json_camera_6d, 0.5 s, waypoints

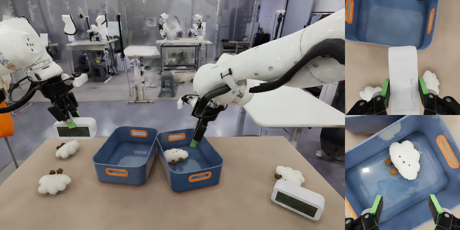R 86 98 817, -33 83 46, 22 -41 89, 75. L -349 25 749, 34 84 42, 4 43 -90, 46. Camera 554, 0 -91 -42
{"right": {"position": [0.086, 0.098, 0.817], "rotation": [-0.920, -0.390, 0.044, 0.216, -0.409, 0.887], "gripper": 0.075}, "left": {"position": [-0.349, 0.025, 0.749], "rotation": [0.940, -0.323, -0.111, 0.042, 0.430, -0.902], "gripper": 0.046}}

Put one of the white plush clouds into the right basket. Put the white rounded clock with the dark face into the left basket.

{"right": {"position": [0.260, 0.112, 0.787], "rotation": [-0.681, -0.583, 0.443, 0.689, -0.306, 0.657], "gripper": 0.074}, "left": {"position": [-0.207, -0.001, 0.836], "rotation": [0.933, -0.268, -0.241, -0.112, 0.420, -0.900], "gripper": 0.006}}
